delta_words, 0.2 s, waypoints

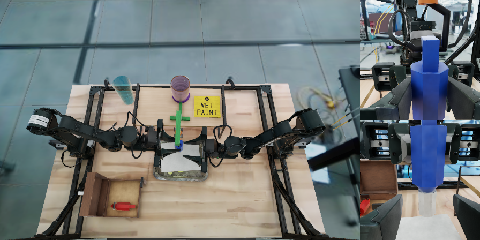R 15 840 259, -100 0 6, 6 0 100, 50. L -17 794 261, 100 0 -4, -4 -1 -100, 32. Camera 1038, -1 91 42, 100 1 0

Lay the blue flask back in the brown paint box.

R right 17 up 12 tipright 1 open 1 L up 1 away 3 tipaway 0 close 32
